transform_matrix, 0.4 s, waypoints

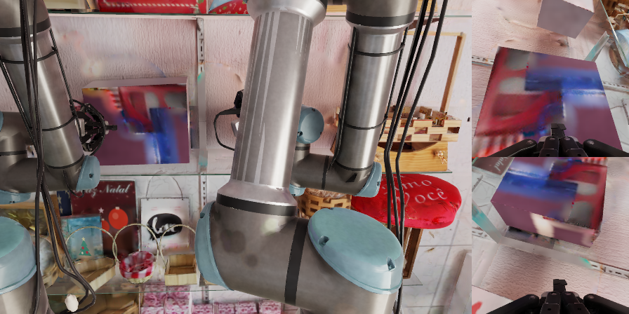R 574 -107 191, 90 43 -12, 0 28 96, 0. L 568 240 142, 79 -57 -23, -28 0 -96, 1. Camera -338 -59 421, 92 -5 -38, -5 -100 1
right matrix: -0.446 -0.001 0.895 0.574 0.859 0.282 0.428 -0.107 -0.252 0.960 -0.125 0.191; gripper: 0.000
left matrix: -0.544 -0.284 0.790 0.568 -0.824 0.000 -0.567 0.240 0.161 -0.959 -0.234 0.142; gripper: 0.001

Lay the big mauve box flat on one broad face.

right matrix: -0.427 0.103 0.899 0.621 0.904 0.081 0.420 -0.039 -0.030 0.991 -0.127 0.157
left matrix: -0.474 -0.373 0.798 0.580 -0.853 -0.032 -0.521 0.374 0.221 -0.927 -0.303 0.146; gripper: 0.000
